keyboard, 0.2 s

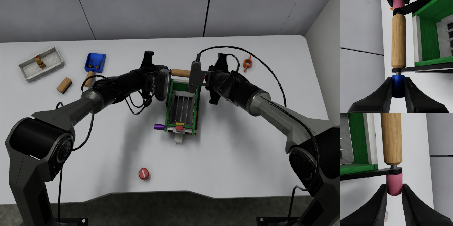R 120 737 443, -16 79 59, 16 -57 81, 19. L -26 737 464, 61 54 58, -10 77 -63, 17. Camera 853, -1 92 40, 100 1 0

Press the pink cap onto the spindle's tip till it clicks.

R> a3 w2 l1 x19 L> x17
